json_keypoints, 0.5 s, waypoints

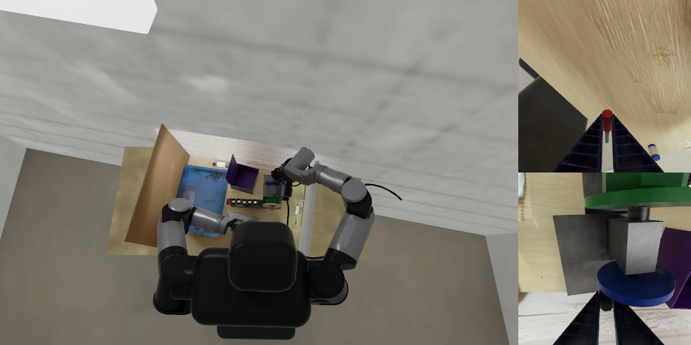R 433 -112 90, 0 17 -99, 2 99 17, 17. L 129 -9 49, -6 -9 -99, 82 -57 0, 12. Camera 66 -12 1362, 30 0 -95, 2 -100 1
{"right": {"points": [432.9, -131.9, 207.9, 432.5, -129.9, 86.5, 433.0, -93.6, 92.7]}, "left": {"points": [136.1, 2.0, 168.6, 141.9, -18.2, 49.4, 115.4, 0.1, 49.3]}}

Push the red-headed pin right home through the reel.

{"right": {"points": [432.9, -133.1, 208.0, 432.6, -121.6, 88.1, 432.9, -101.9, 91.7]}, "left": {"points": [151.7, 9.9, 168.3, 150.2, -18.1, 51.2, 131.3, -11.5, 51.5]}}
